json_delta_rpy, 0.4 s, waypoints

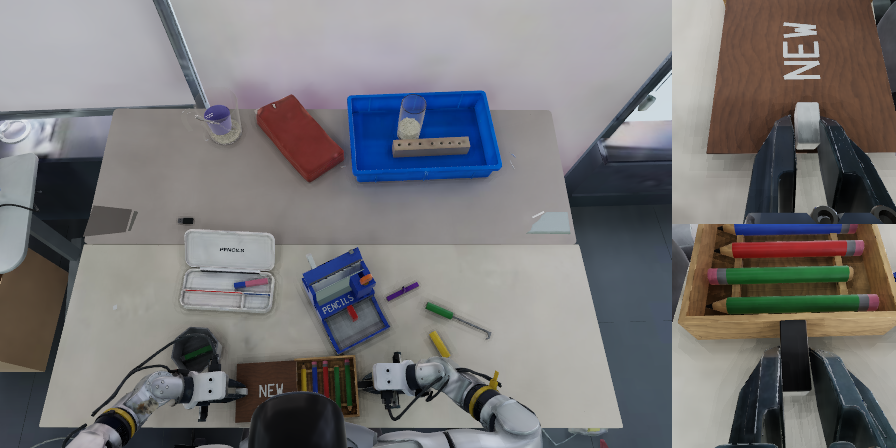R 137 -115 18, 0 79 -62, 100 -1 0, 14. L 139 141 37, -1 -78 -63, -100 1 -1, 12. Camera 36 -45 1039, 42 -3 -91, -7 -100 0

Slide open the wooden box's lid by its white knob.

{"right": {"position": {"x": -0.3, "y": 0.0, "z": 0.0}, "rotation": {"roll": 0.0, "pitch": 0.1, "yaw": 0.0}, "grip": 0.00}, "left": {"position": {"x": 0.5, "y": 3.0, "z": 0.2}, "rotation": {"roll": 0.7, "pitch": 0.2, "yaw": 0.4}, "grip": 0.00}}
